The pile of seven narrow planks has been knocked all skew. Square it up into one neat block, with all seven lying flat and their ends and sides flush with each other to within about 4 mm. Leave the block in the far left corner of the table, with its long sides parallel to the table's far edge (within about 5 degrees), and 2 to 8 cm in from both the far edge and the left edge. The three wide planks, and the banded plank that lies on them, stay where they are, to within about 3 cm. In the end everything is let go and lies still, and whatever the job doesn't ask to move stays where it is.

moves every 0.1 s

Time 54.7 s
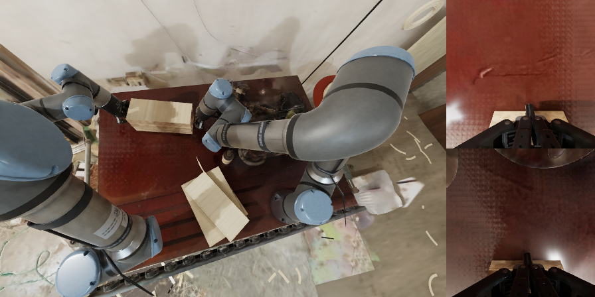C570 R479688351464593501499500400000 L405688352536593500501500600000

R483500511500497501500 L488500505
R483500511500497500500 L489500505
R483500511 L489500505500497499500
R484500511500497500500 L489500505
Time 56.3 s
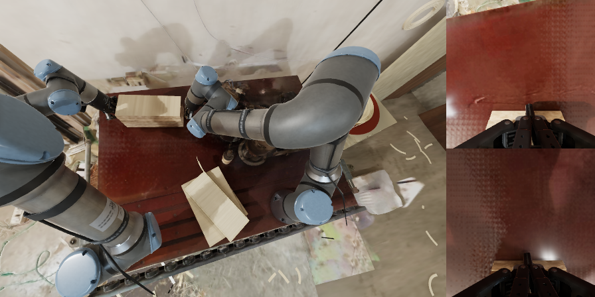C570 R465688362464593497507500400000 L392688357536593502493500600000

R483499511500497501500 L489500505500497500500
R483499511 L489500505
R483499511500497501500 L489500505
R483500511 L489500505500497500500
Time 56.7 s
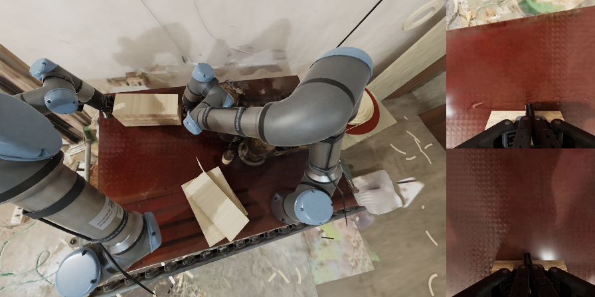C570 R462688365464593497509500400000 L389688358536593503491500600000

R483500511500497500500 L489500505
R483500510500497500500 L489500505
R483500510500497500500 L489500505500498499500
R482500510500497500500 L489500505500498499500
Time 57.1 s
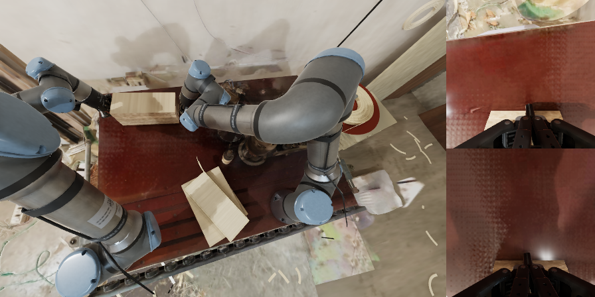C570 R458688368464593496511500401000 L385688360536593504489500599000

R482500511500497501500 L489500505500497499500
R483500511500497501500 L489501505
R483499511500497501500 L489500506
R483499511500497501500 L489500506500497500500
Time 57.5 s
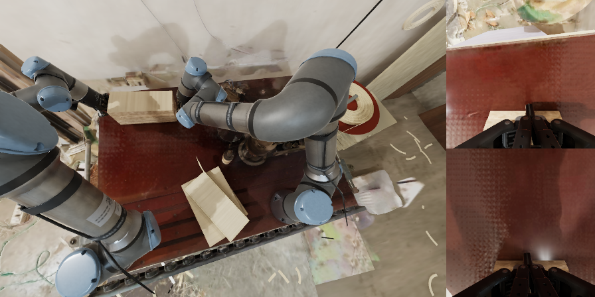C570 R455688370464593496513500401000 L382688361536593505487500599000

R483499510 L489500506
R482500510499497500500 L489500505
R482500510 L489500505500497500500
R482500510499497500500 L489500505
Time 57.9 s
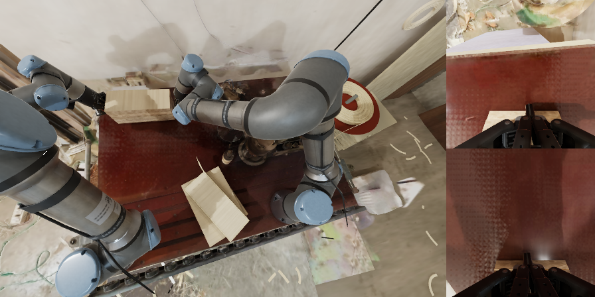C570 R452688373464593495515500401000 L379688362536593505485500599000

R483500510500497501500 L489500505
R483500510500497501500 L489500505500498499500
R486500508 L492501504
R487500507 L493501504
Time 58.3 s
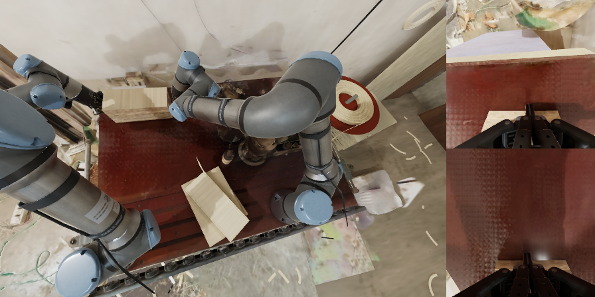C570 R448688376464593494517500401000 L376688363536593506483500599000

R487500507 L494500504500498499500
R488500506500498500500 L494500504
R488500506 L495500504
R489500506 L495500503
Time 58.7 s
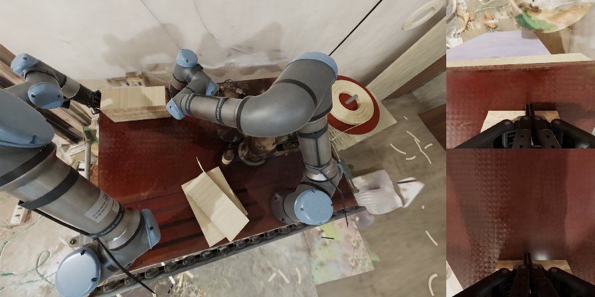C570 R446688378465593494518500402000 L374688364536593507482500598000

R489500505500498501500 L495500503500498500500
R490500504 L496500503
R491500504 L497500503
R491500503499498501500 L497500503
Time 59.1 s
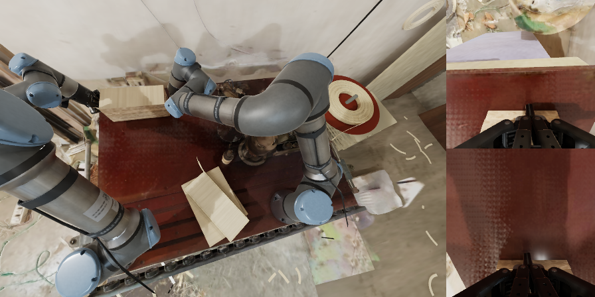C570 R445688379465593494519500402000 L372688365536593507481500598000

R491500503 L497500502
R492500503 L498501502
R492500502 L498501502
R493500502 L499501502500499499500
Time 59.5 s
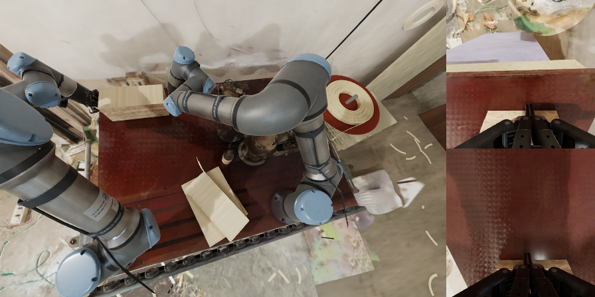C570 R443688380464593493520500402000 L371688365535593507480500598000

R493500502 L499501501
R494501501 L500500501
R494501501500499500500 L500500501
R494501501 L500500501
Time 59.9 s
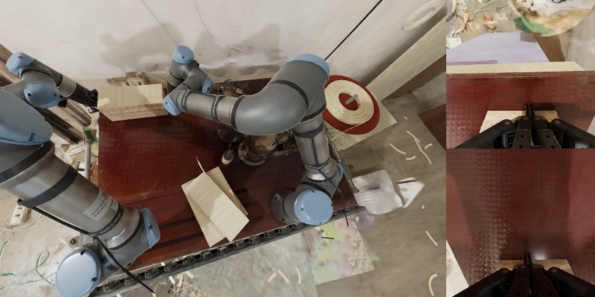C570 R442688381464593493520500402000 L370688365536593508480500598000

R494501501 L500500501
R494501501 L500500502
R494501501 L499500502
R494501501500498500500
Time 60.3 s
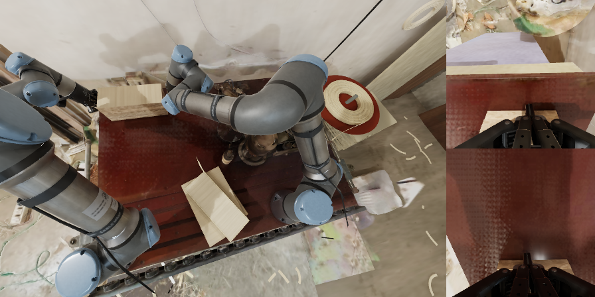C570 R442688381465593493520500402000 L369688366536593508480500598000

R494500501 L499500502500499500500
R494501501
R494501500
R495501500
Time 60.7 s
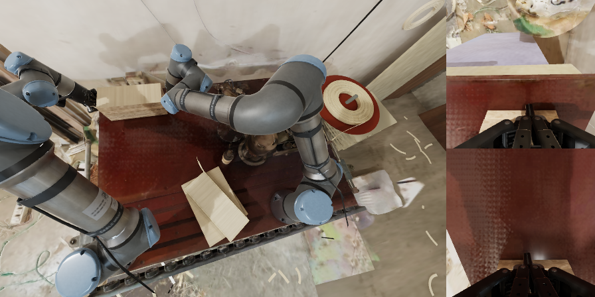C570 R441688382465593492521500402000 L369688366535593508479500598000

R496501499
R496501499 L502501500
R497500499 L502501500
R497501499 L502501500
R497501498 L502501500
R497501498 L502501500
R500501499 L500501500
R502501500 L497501499
R502489497499499502500 L498490496500500497500
R502478495499499504500 L499478493500499496500
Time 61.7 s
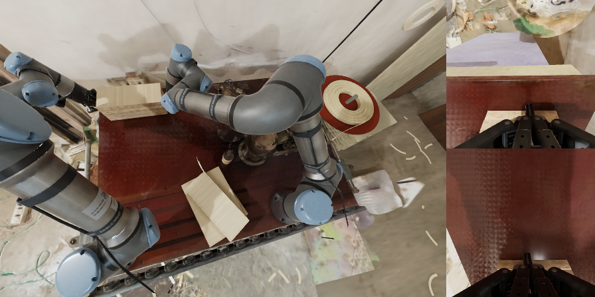C570 R441688382465593492522500402000 L369688366536593508479500598000

R501467493499499506500 L500468490501499495500
R500460492499499507500 L502459489502499494500
R498467493499499505500 L504465491501499495500
R496476495499499504500 L506474494501499497500
